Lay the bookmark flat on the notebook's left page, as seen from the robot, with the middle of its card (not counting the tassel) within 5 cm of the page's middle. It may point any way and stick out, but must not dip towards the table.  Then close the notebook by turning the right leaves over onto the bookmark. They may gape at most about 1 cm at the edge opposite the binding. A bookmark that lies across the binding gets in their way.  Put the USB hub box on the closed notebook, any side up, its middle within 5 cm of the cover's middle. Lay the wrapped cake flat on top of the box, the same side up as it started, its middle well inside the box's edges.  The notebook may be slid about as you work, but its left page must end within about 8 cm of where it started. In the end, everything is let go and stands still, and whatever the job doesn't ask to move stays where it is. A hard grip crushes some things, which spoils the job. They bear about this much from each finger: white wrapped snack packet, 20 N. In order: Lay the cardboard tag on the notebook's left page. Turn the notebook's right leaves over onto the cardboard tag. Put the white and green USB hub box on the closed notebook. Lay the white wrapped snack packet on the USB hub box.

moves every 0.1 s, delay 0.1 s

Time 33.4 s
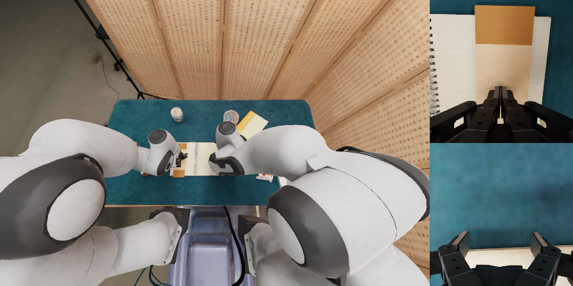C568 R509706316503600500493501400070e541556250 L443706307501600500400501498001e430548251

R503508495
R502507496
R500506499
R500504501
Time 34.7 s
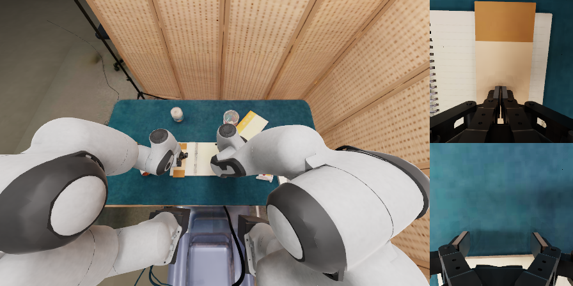C568 R510708315504600500494501400070e541557251 L444707308501600501400501498001e430549252

hold
hold
hold
hold
hold
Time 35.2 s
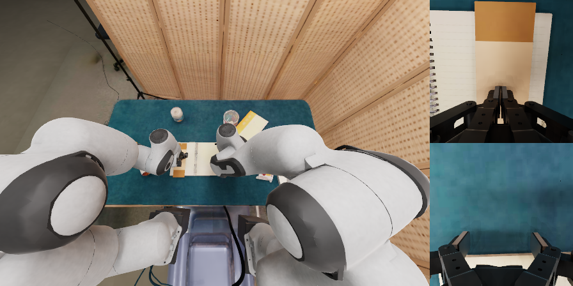C568 R510708315504600500494500400070e541557251 L444707308501600500400501498001e430549252

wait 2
R499503500
R498506500
R497507500
R496508500
R494508500
R492507500
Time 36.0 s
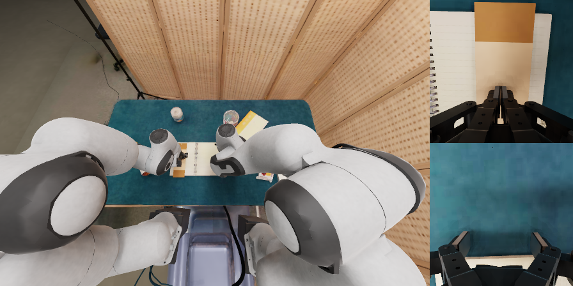C568 R510710314504600499495499400070e541558252 L444707308501600500400501498001e430549252

R490506501
R491504501
R493502501
R495501501
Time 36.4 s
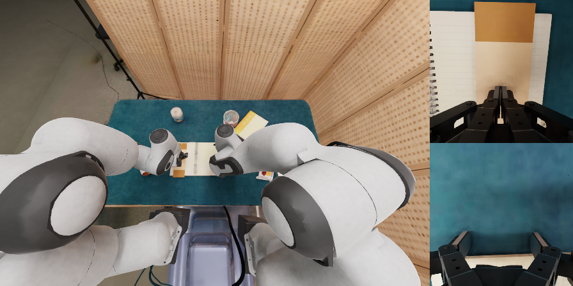C568 R508711314504600499495499400070e540559254 L444707308501600500400501498001e430549252

R496500501
R497500501
R497500500
R497500500
hold
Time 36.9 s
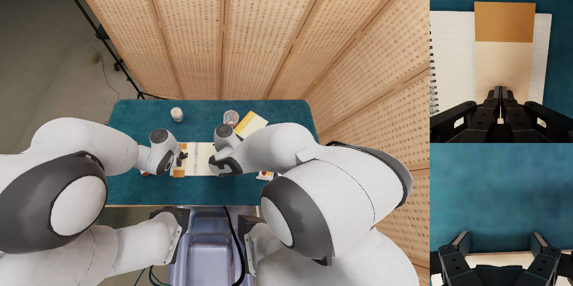C568 R507711314504600499495499400070e540559254 L444707308501600500400501498001e430549252

hold
R502501501
R502501500
hold
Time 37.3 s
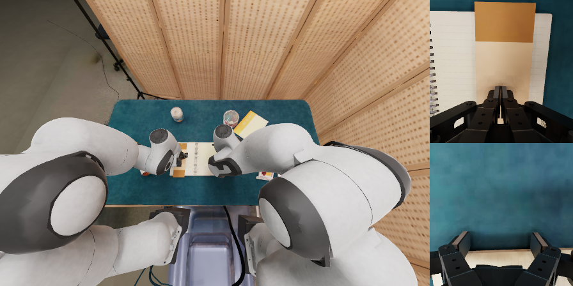C568 R507711315504600500494500400070e539559254 L444707308501600500400501498001e430549252

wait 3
R500499499
L499501500
L500502499
L500503499
L500505498
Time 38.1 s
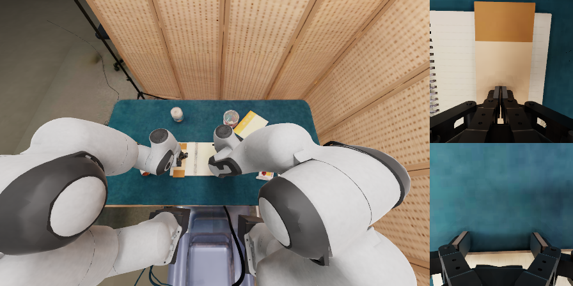C568 R507711315504600500494500400070e539559254 L443706308501600500400501498001e430549252

R499499499 L500506498
R498499499 L501507496
R496499499 L503509495
R494499499 L506510494
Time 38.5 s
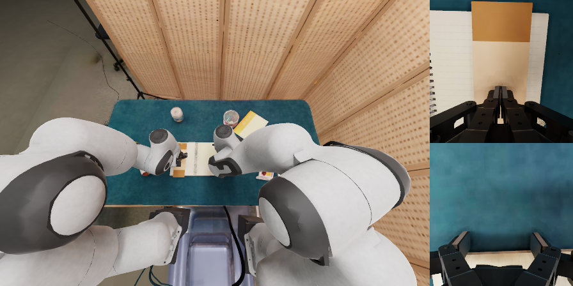C568 R507711315504600500494500400070e539559254 L443707308500600501400500498001e430549252

R491499499 L508511493
R489499499 L509513492
R488499500 L510514492
R487499501 L509513494
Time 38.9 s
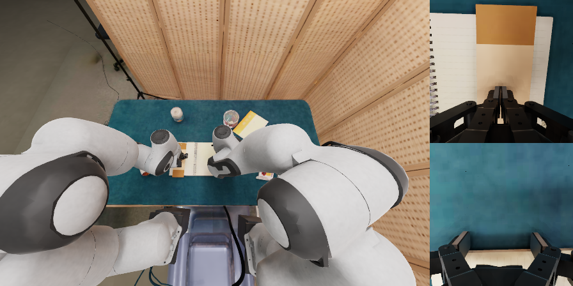C568 R505711314504600500495500400070e538559253 L443707307499600500400499498001e430549252

R487499502 L508512495
R488495503 L507512496
R488492503 L507512496
R488489503498501501500 L507512496
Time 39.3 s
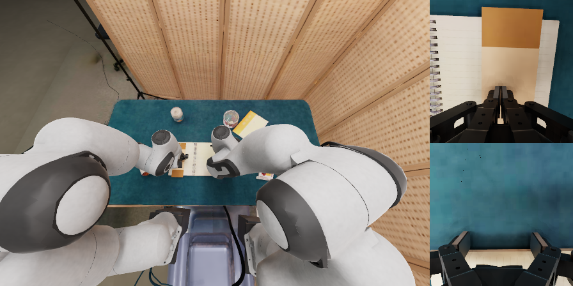C568 R505711314504600500495500400070e538559253 L444707307499600500400499498001e431549252

R488485503497501502500 L507512496
R488484503494499505500 L507512496
R488482503491497509500 L507512496
R487481503489494513500 L507511496
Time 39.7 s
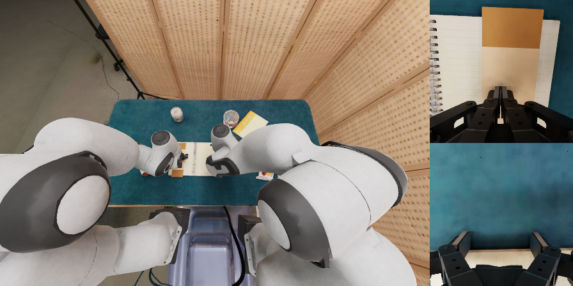C568 R504710314502600496496496400070e540559254 L443707307499600501400499498001e431549252

R488481503487491515500 L507511496
R488480503487491519500 L507511496
R488480503488490523500 L507511496
R486478503490489527500 L507511496
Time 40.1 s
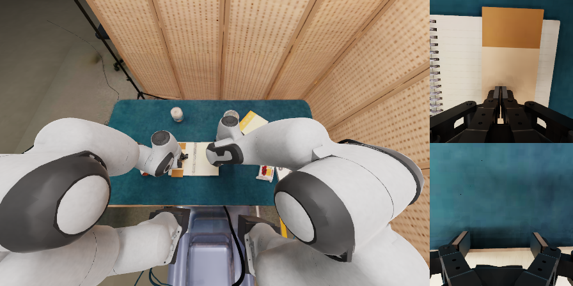C568 R504706314489598484504484401070e548559255 L443707307499600501400499498001e431549252

R484477503492489529500 L507511496
R480475503496489530500 L507511496
R477473503498490531500 L507511496
R473471502500492531500 L504509498
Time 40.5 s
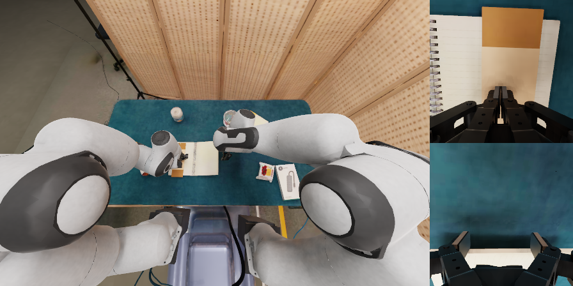C568 R504700314467591477518482403070e558558255 L443707307499600501400499498001e431549252

R469469501500494531500 L502506500
R472476501500496523500 L501499501499500495499
R478483502500497516500 L500493502499500493499
R483489502500498510500 L499489502499501492499
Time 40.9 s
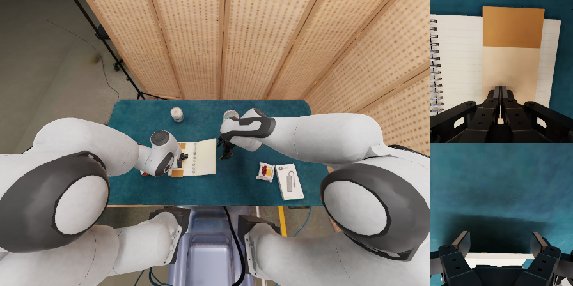C568 R500695314450583476524487404070e564558254 L444707307502600501400502498001e429549252

R485491502499499508500 L497487501500501493499
R487491503499499508500 L496486500500501495499
R488491504499499507500 L496485499500500496499
R491493504500499506500 L496485498500500497499
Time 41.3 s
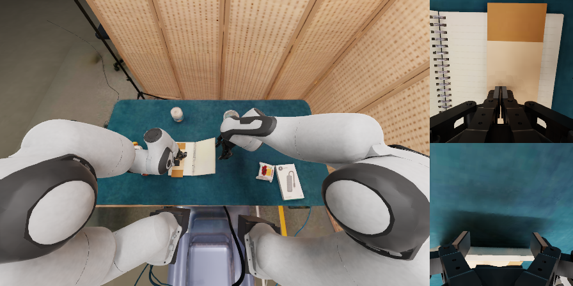C568 R498694314448581475525487404070e565559255 L444704309509600500400509498001e427548250

R495496503500499504500 L496485497500500497499
R498498502 L496486497500501497499
L496490497
L496493497
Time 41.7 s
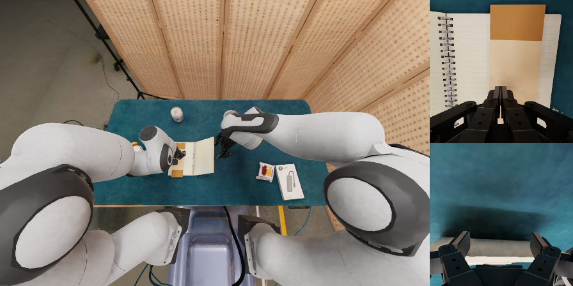C568 R496693315445579474527488404070e566559255 L444701309512599500401512498001e428546247

L497495497
L498497496
L498497496
L498497496
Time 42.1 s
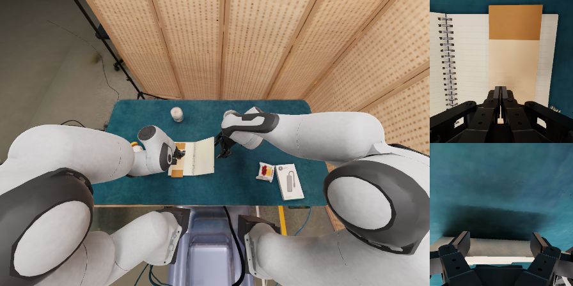C568 R496693315444579474527488404070e566559255 L444701309512599500401512499001e429546245

L498497497
L498497497
L498498498
L499499498
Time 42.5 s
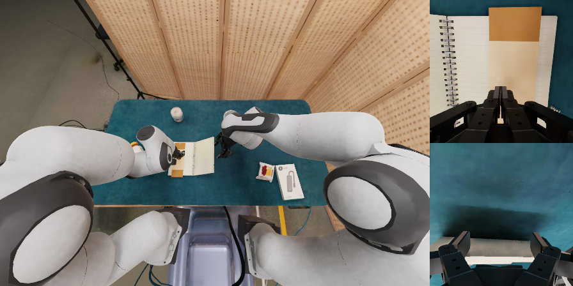C568 R496693315444579474527488404070e566559255 L443700308513599500401513499001e430546244

hold
hold
hold
hold
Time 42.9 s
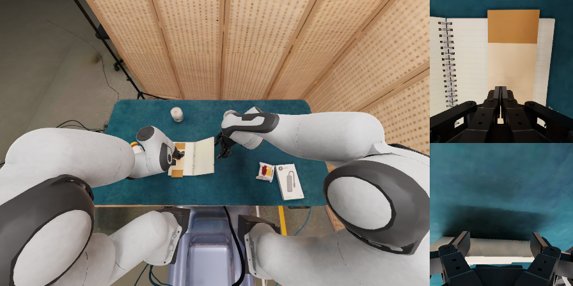C568 R496693315444579474527488404070e566559255 L443700308512599500401512499001e430545243

hold
R495494499 L503494505493502497499
R489489498 L505488510486504494499
R478482498 L505480517480505491499
R470477498 L503476525479506491499
R466474499 L500476527478507491499
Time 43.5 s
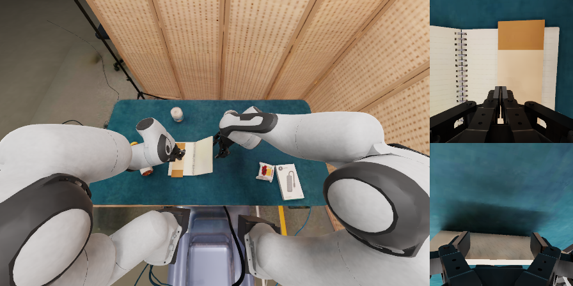C568 R491690315444579474528489405070e564559255 L446695308519596482402520500001e429546244

R465473499 L500481526477507491499
R465475499 L502487525476507490499
R465478499 L502493525475507489499
R464483499499502498500 L501496525474506490499
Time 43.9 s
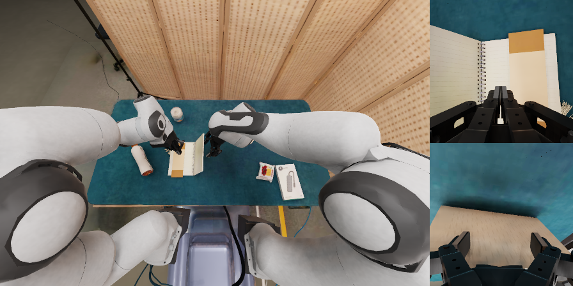C568 R479683314444579474529489405070e560557253 L448684312526588460405530503001e424548250

R462488500499502499500 L500498526474506491499
R461494501499503499500 L499498527473506492499
R460499502499503499500 L499498527473506493499
R472498504499503499500 L482508523480504499499
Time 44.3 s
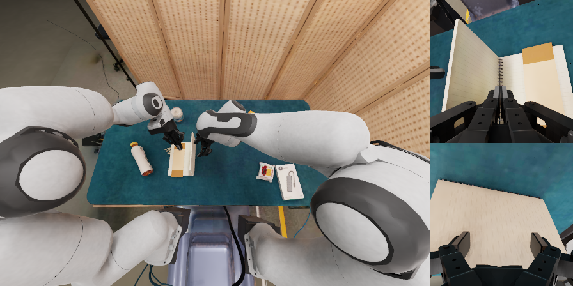C568 R468679313445579474529489405070e556556253 L450676316533571438410543500001e415556262

R483497506499503499500 L464519519488503506499
R494498508499503500500 L457524512494502509499
R512502506500504499500 L454531507496501513499
R526505501500504499500 L455536505497501516499
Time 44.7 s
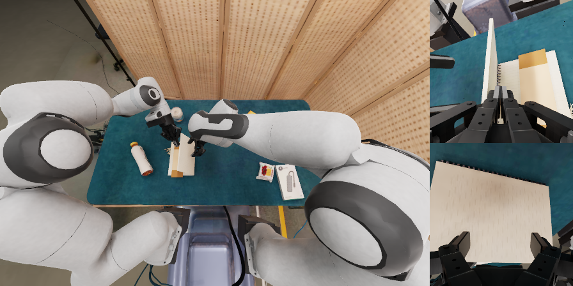C568 R463677313445579474529489405070e554556253 L443679320532565431409542498001e410563270

R530506499500504498500 L462536504497501516499
R540507493501503498500 L468545506498501514499
R546506488501502497500 L471553507499501511499
R539503488502501497500 L478549508499501509499
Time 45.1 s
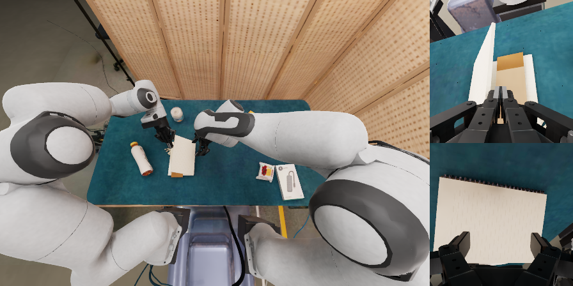C568 R471679313444579475526488404070e556556251 L434685319525567430406534498001e408565272

R542502485502501497500 L479551507499500507499
R544502484502501497500 L480552507499500507499
R550503482502501496500 L480549508499501507499
R555504482502501496500 L481545507499501506499
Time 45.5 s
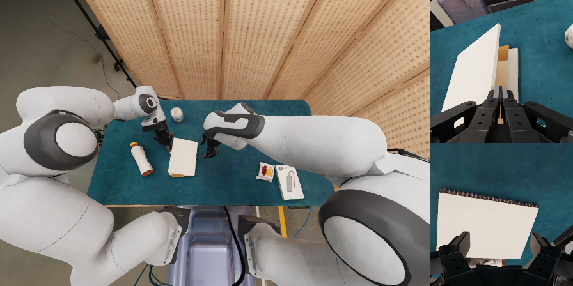C568 R481680311444579477525489404070e557553247 L430694319525567430406533497001e406569275

R556504481502502496500 L484536507499501506499
R556504481502502496500 L486529507499501506499
R556504481502502496500 L480523507500502506499
R556504481502501496500 L473520507500502506499
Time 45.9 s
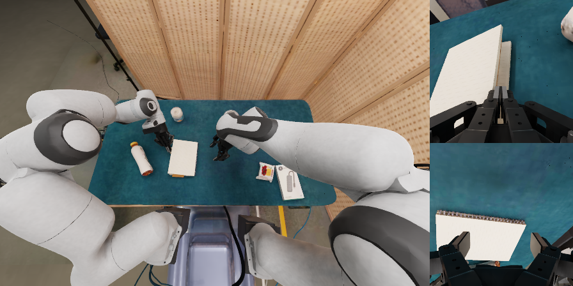C568 R496681308445580479523490403070e558549240 L428698319526566430406533496001e405573277

R556504482502501496500 L467514506500502506499
R556504482502501496500 L463509505500502506499
R555504482502502496500 L464497503499503505499
R554504482502502496500 L466485501499503505499
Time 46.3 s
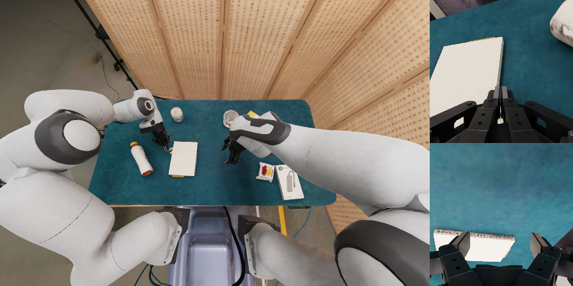C568 R510683304446582480522491403070e558547235 L423698320526567431405532496001e404572277

R548503483502502497500 L486485496499500506499
R543502484502501497500 L505488491500496508499
R538501485501501497500 L524494486500493509499
R528500487 L525500485499493508499
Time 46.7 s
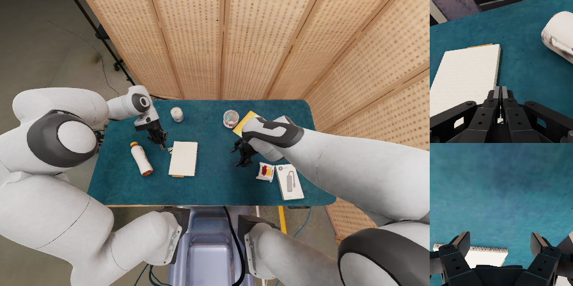C568 R522684302447583483520492402070e558546232 L424692320526567431405531494001e405569274

R528501487 L530505483500490509499
R531501487501500497500 L532508484501487509499
R535502486501500497500 L537508483501484510499
R530502486501500497500 L526508485501488509499
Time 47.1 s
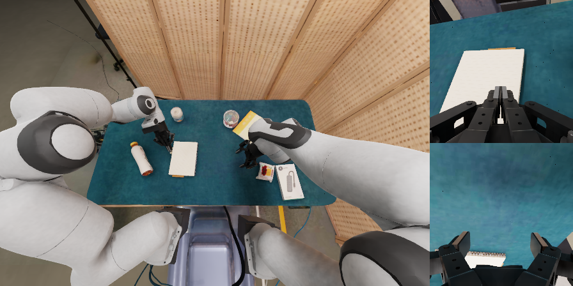C568 R529685300447583484518493402070e558545230 L435691316531568434405527484001e408565272

R532502485500500497500 L527507485501488510499
R533502485500499497500 L530507486501487510499
R536502484500499496500 L536507485501485510499
R531501485500499496500 L527508487501489509499
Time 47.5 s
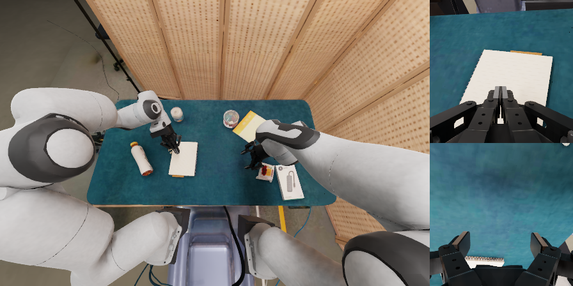C568 R536685299447583486517494402070e559545229 L447691313535570437407523472001e412561269

R532502484500499496500 L528508486501489509499
R533502483500498496500 L530507486501488509499
R536502482500498496500 L536507485501486509499
R531502484500498496500 L527507487501488509499
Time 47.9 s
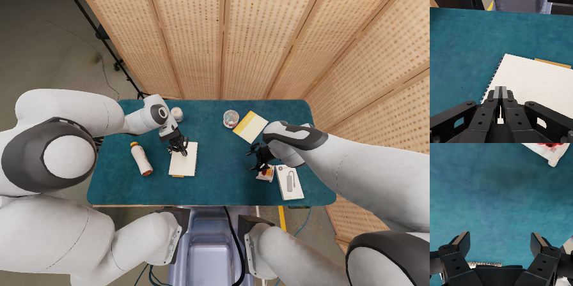C568 R543686297447584487516495401070e560545228 L458691309539571441409519463001e416558266

R531502484500499496500 L528507487501488509499
R532502483499499496500 L530507487501487509499
R535502482499499496500 L536507486501486509499
R530501484499499497500 L527507488501489508499
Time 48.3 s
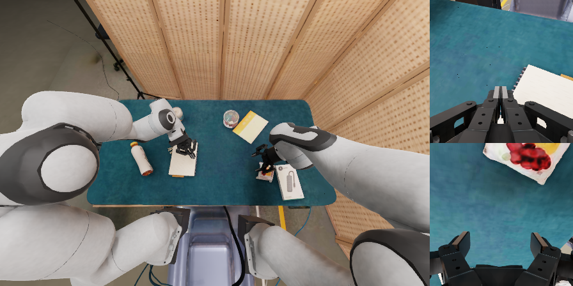C568 R550687296448585488515495401070e561545228 L469691306542573446413515452001e421555263

R531501484500499497500 L529507488501489509499
R532502483500498497500 L531506488502487509499
R534502482500498496500 L536506488502485509499
R528502483499498497500 L527506489501489508499
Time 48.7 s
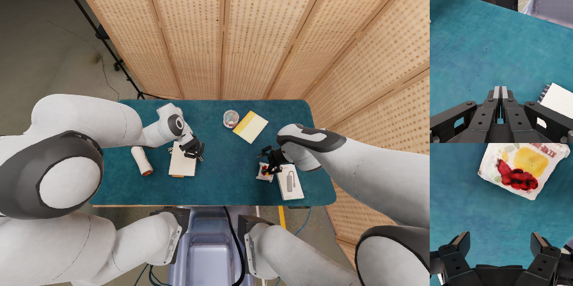C568 R558688294449585489514496401070e563545227 L481691302545574451419512443001e425553261

R529502483499499497500 L527506488501489509499
R530503483499499497500 L530506489501487509499
R533503483499499497500 L536506489502485509499
R528503484499498497500 L527506490502489508499
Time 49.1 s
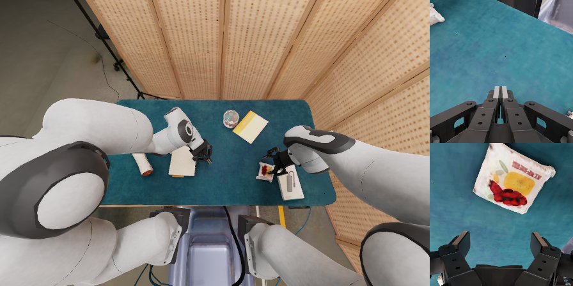C568 R565688292450586490513496401070e564545227 L492691299547577456425508434001e430552258

R528503484 L528505489501489508499
R529504484499498498500 L530504490501487508499
R532504484 L536505490501485508499
R527504486 L528505491502488508499
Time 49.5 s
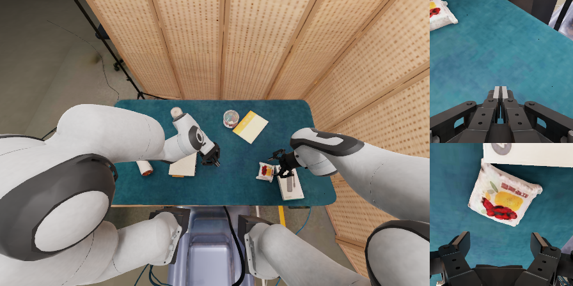C568 R572689290451587491513497401070e566545226 L503692295548579461432505427001e434551256

R528504487499499499500 L530505490502488508499
R529505489 L532504490501487508499
R532506489499499498500 L537504490501486508499
R527505491 L529504492501488507499
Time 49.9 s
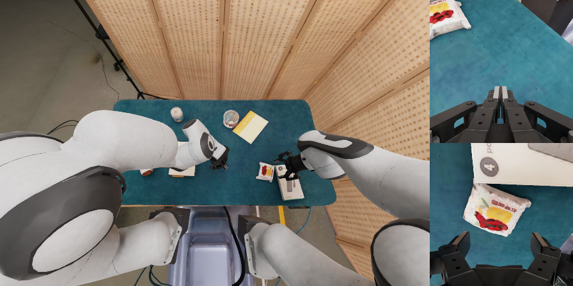C568 R579689287452587492512497401070e567545225 L514692291548581467440502420001e439550255

R529506491 L531504491501488506499
R530507491499499500500 L534505491501487506499
R533508491 L539506490501485507499
R528508492 L532506492501488505499
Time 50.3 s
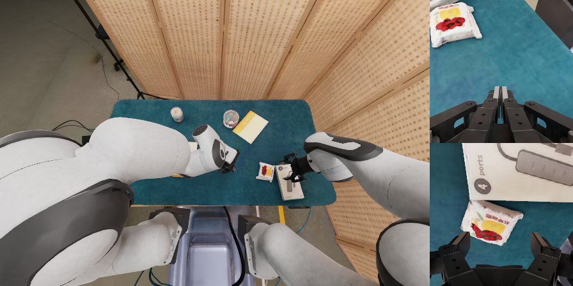C568 R586689286453588493511498401070e569545225 L524691288546584473449500414001e443550253

R529509492499499500500 L536507491500488505499
R530509491 L540507493500486504499
R533509490 L546508493500484504499
R528509492 L541508496499487503499
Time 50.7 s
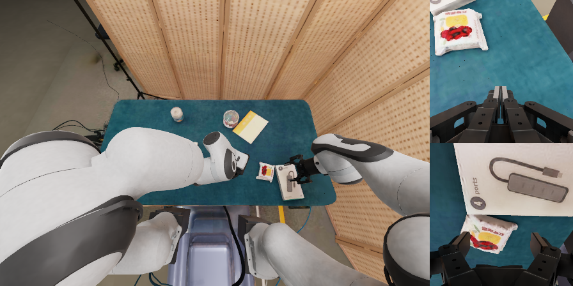C568 R593690284454588494510499401070e572546225 L533690284544587480459500409001e448550252

R529509492499499500500 L543510495499487503499
R530510491 L544511497499487503499
R533510490 L548513497499486504499
R528510491 L540513498499489504499
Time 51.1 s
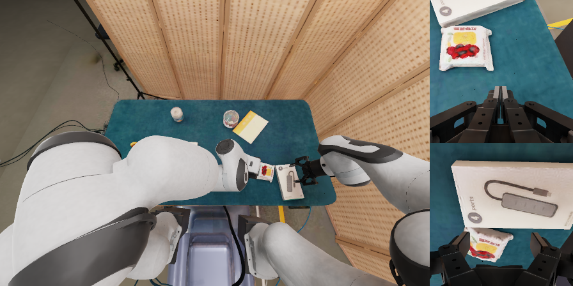C568 R600690283454589495510499400070e575547226 L545690280544589485471498404001e454552251

R529511490499499500500 L542514497500489504499
R530512490 L543515498501488504499
R533513489499499499500 L548515497501486505499
R528512490 L540515499501489504499
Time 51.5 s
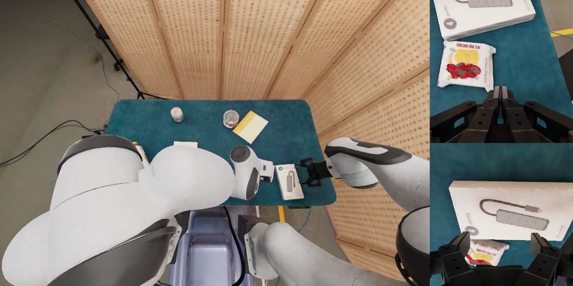C568 R607692281455589496509500400070e579548226 L556689276542590489482497402001e461554249

R528515491 L542518498501488504499
R527517491 L542520499502486505499
R527518491 L542522501502485506499
R525517492499498499500 L537522501503488505499
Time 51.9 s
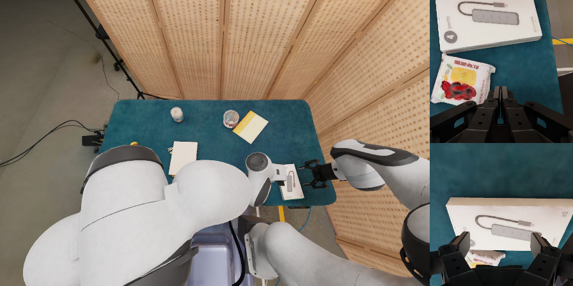C568 R613693279455589497508500400070e582549227 L566690273539592494495496400001e469556244

R522518493 L532525502503491504499
R520518493 L526527505503493503499
R518518493 L522528508503494503499
R517518494 L519527509503495503499
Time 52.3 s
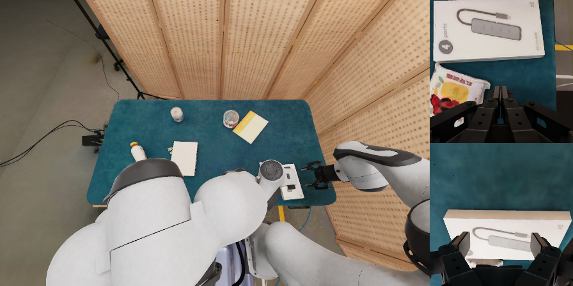C568 R616696279454589497508501400070e586551228 L574693270537593497503495400001e477559240

R516516494 L518525509503495502499
R515515494499499498500 L516522508503496502499
R514514494 L516521508503496502499
R514514493 L515520508504497502499
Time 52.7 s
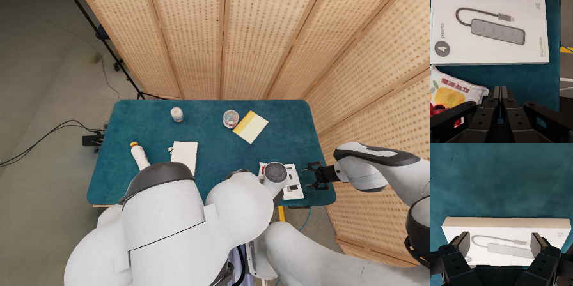C568 R618698279455589497508501400070e588552229 L576696270536593498506495400001e480562240

R514514493 L515520507504497502499
R513513494499498498500 L513519507504498502499
R512512494499498498500 L510517508504498502499
R511510494499498498500 L508516509503499501499
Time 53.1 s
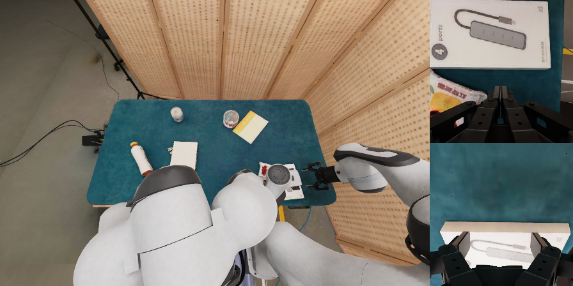C568 R619699278455589498507501400070e589553229 L579698269535594499508495400001e483563239

R510509494498498498500 L507514510503499501499
R510509494498498498500 L506514510503499501499
R510509494498498498500 L506513510503499501499
R508508496 L506513509503499501499
